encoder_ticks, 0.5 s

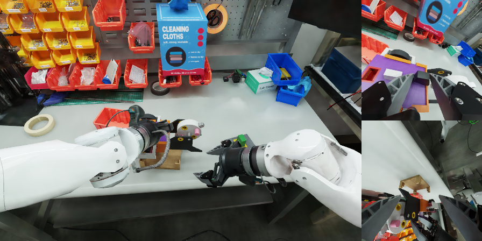R joints -50 -15 58 -130 -100 -57 -8, 410 -88 136, 45 57 -68, -78 62 1, 84. L joints 131 49 -133 -121 -159 -10 29, 531 32 172, 73 -37 -57, -15 -90 40, 33. Camera 96 17 658, 68 -8 -73, -12 -99 0
1482,1873,2709,570,912,1400,1962,84,3538,2602,538,674,238,1932,2374,33

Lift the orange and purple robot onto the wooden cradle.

1482,1873,2709,570,912,1400,1962,84,3619,2643,501,688,262,1888,2380,0
